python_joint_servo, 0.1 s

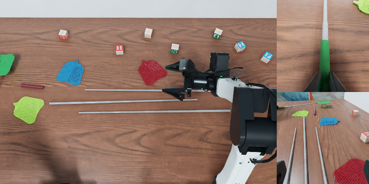R joints -1 116 61 0 -78 -54, 393 -102 127, 16 97 -17, 99 -16 0, 91. L joints 92 132 70 -43 62 102, 128 585 16, 89 -6 -45, -3 -100 6, 12. Camera 3 -16 893, 41 2 -91, 1 -100 -2
right.servo_j([-0.024, 2.019, 1.056, 0.007, -1.355, -0.951])
right.gripper.move(0.091)
left.servo_j([1.609, 2.296, 1.214, -0.746, 1.078, 1.775])
left.gripper.move(0.012)

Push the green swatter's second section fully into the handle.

left.servo_j([1.604, 2.295, 1.214, -0.759, 1.059, 1.775])
left.gripper.move(0.000)
